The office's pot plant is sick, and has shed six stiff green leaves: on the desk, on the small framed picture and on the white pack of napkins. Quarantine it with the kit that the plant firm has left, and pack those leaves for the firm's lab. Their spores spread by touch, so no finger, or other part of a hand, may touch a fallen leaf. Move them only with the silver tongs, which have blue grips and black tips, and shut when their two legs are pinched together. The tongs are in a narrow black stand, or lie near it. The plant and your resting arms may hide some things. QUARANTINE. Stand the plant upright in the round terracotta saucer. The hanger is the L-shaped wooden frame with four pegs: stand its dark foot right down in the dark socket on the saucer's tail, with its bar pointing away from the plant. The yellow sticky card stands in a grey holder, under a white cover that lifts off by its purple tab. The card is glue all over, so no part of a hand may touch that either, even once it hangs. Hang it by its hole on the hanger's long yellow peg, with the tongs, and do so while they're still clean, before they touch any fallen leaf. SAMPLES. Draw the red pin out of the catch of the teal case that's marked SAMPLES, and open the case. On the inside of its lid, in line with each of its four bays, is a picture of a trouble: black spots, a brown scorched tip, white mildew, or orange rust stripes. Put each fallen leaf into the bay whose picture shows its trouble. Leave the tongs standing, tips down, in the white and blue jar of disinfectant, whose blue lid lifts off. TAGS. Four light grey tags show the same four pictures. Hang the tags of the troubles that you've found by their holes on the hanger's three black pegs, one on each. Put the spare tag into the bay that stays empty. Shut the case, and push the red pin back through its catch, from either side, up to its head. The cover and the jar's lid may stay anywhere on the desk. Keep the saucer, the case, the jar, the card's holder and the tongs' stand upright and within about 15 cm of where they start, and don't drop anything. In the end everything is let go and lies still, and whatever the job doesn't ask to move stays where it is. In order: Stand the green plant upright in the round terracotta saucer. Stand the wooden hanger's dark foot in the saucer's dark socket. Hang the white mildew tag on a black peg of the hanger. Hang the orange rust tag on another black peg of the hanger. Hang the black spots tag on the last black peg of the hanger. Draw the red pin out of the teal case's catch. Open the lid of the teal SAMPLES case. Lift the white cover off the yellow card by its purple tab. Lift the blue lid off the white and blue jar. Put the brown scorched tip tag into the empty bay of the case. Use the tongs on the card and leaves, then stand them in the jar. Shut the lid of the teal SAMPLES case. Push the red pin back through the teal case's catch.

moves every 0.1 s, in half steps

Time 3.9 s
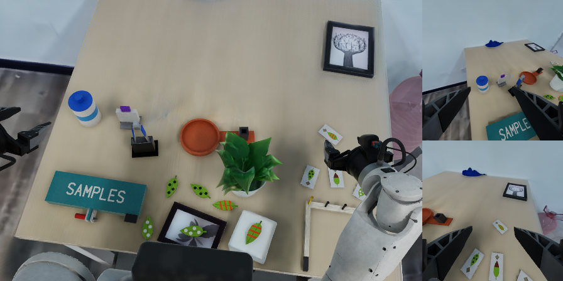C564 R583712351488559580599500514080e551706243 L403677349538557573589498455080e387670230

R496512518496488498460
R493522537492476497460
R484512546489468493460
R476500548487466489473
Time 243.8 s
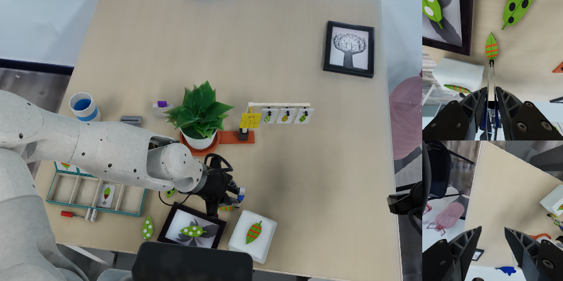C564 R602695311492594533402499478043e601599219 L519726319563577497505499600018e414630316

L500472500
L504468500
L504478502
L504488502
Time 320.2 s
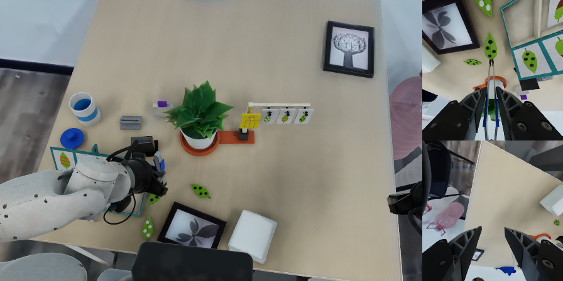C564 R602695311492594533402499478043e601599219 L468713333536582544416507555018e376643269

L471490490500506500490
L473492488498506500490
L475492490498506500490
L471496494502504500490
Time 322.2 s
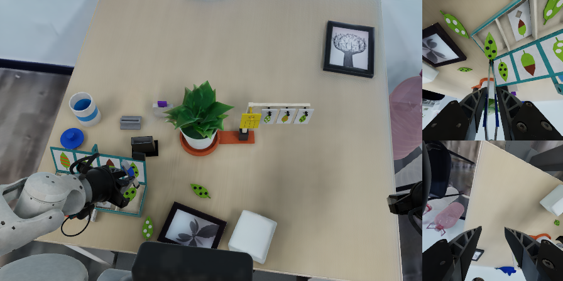C564 R602695311492594533402499478043e601599219 L451714329542576550422503562018e374623252

L492508499
L494510499
L496512498
L496514498
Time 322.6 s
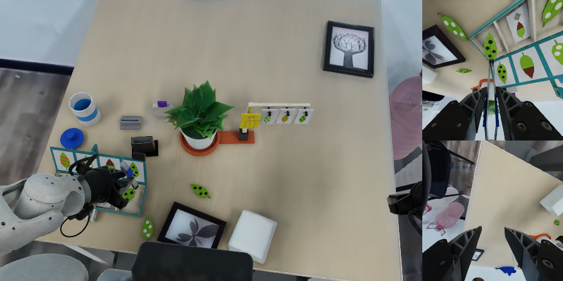C564 R602695311492594533402499478043e601599219 L450715330542576550422503562018e374623252

L496512498
L496512498
L496512498502500500490
L494512499e501496510
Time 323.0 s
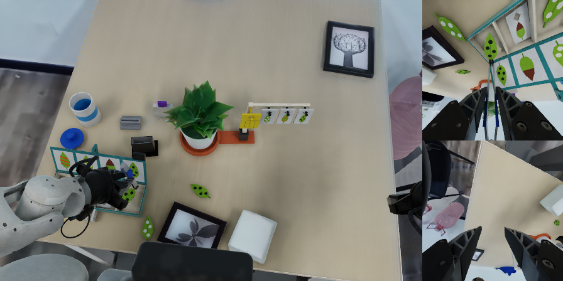C564 R602695311492594533402499478043e601599219 L450717330542575551422502563018e374623253

L496510498
L496506498
hold
hold
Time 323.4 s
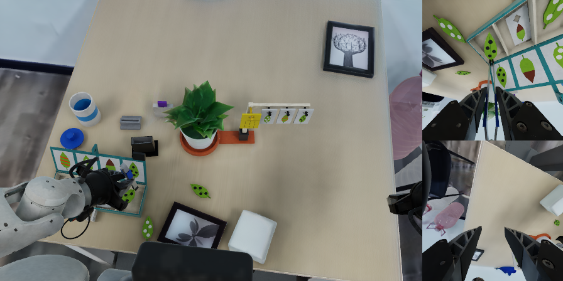C564 R602695311492594533402499478043e601599219 L449718329542575550422502563018e374623254

hold
L498512500
L498520500
L500524498
L500524498
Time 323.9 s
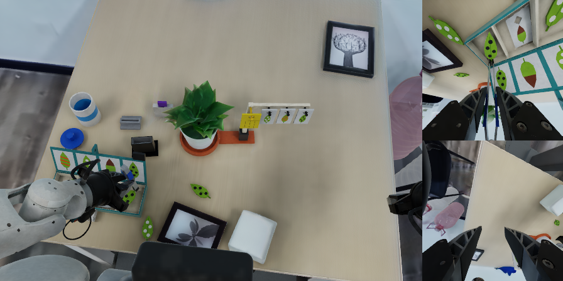C564 R602695311492594533402499478043e601599219 L449721330542575551422502562018e374625256

L500522498
L500518498
L500512498
L498510498
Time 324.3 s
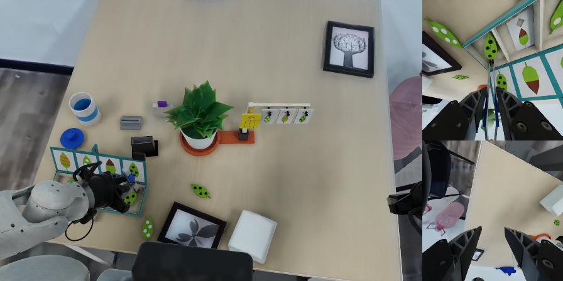C564 R602695311492594533402499478043e601599219 L449724330542575551422502562018e373627257

L498506498
L500504498
L502504498500500500514
L500504498
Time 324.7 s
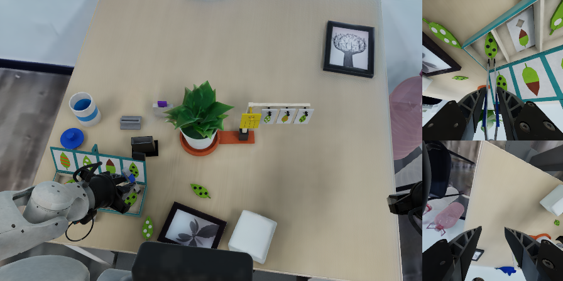C564 R602695311492594533402499478043e601599219 L449724330542575551422502562026e373627257

hold
L500502500498500500490
L500500500498500500489
L500498500500500500493
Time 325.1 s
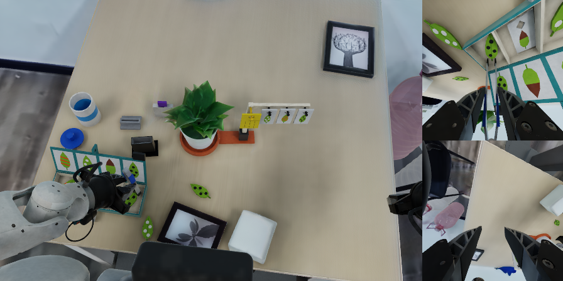C564 R602695311492594533402499478043e601599219 L449725329542576550422502562023e373627257

hold
hold
hold
L500488500
L500476500
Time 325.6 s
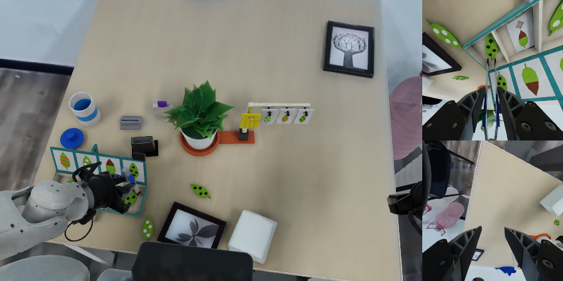C564 R602695311492594533402499478043e601599219 L449723329542576550422502562022e374626256

L502470502
L502470502
L500470500
L500470500
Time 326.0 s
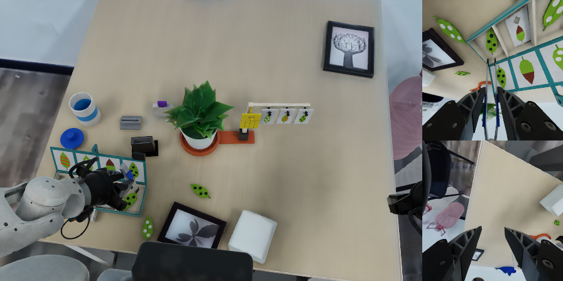C564 R602695311492594533402499478043e601599219 L449717329542576550422502562022e374623254

L502482502
L502494502
hold
hold
L512498495498510500500
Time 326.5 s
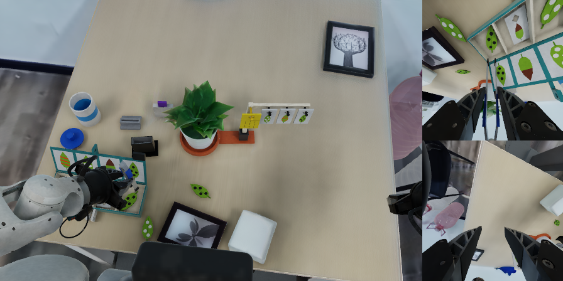C564 R602695311492594533402499478043e601599219 L450716329543576549423503563022e374622253

L523496492498520500500
L524494498498520500500
L526496498498520500500
L528496500500522502500
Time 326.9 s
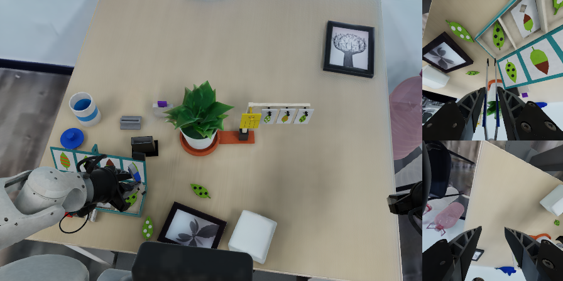C564 R602695311492594533402499478043e601599219 L455715327549577540433504574022e374624255

L528496498500524502500
L518496500500516500500
L516498503500514500500
L522500500500520500500
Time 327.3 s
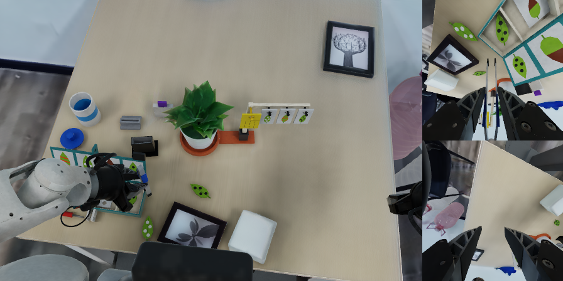C564 R602695311492594533402499478043e601599219 L460715326554577533445504583022e373628258

L528498500500524500500
L516500503500514502500
L518498504500514502500
L524500500500522500500
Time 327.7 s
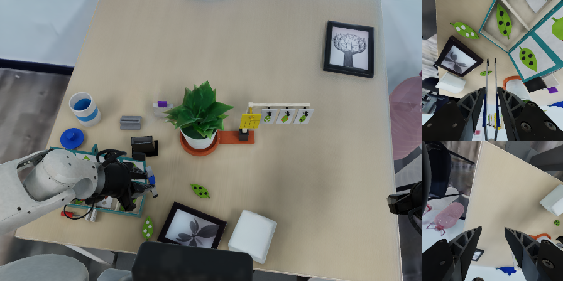C564 R602695311492594533402499478043e601599219 L465715325558578524457504590022e374633261

L528498502502524500500
L516500503502514502500
L518500502502514500500
L524502500500520500500
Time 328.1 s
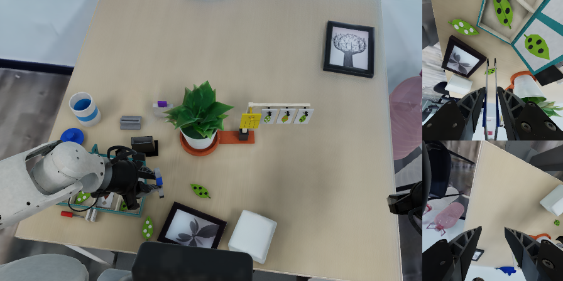C564 R602695311492594533402499478043e601599219 L469715325560578516470503595022e374639265

L528500502500522502500
L518498504502514502500
L518498504502514500500
L524502502502520502500
